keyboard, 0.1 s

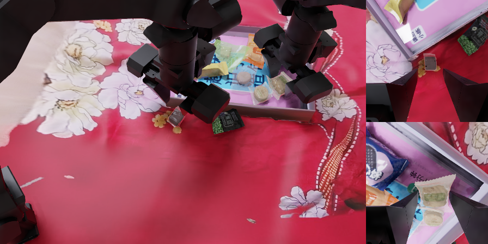R 212 536 394, 1 100 -3, 41 -3 -91, 50. L -15 492 312, -3 100 -3, 79 1 -61, 42. Camera 549, 0 87 49, 100 0 0

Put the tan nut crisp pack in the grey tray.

R> x3 L> r2 w1 z2
